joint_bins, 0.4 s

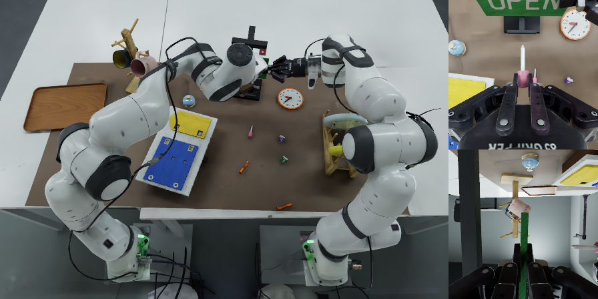R joints 2 15 -1 -108 83 108 60, 639 -154 257, 14 95 -27, -99 14 0, 8. L joints -44 11 -11 -94 17 122 -47, 511 -58 274, 36 -7 -93, -15 -99 2, 18. Camera -168 -4 1145, 44 1 -90, 2 -100 0

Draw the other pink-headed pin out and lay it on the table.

123 114 127 108 127 124 121 0 122 135 126 120 132 136 115 0
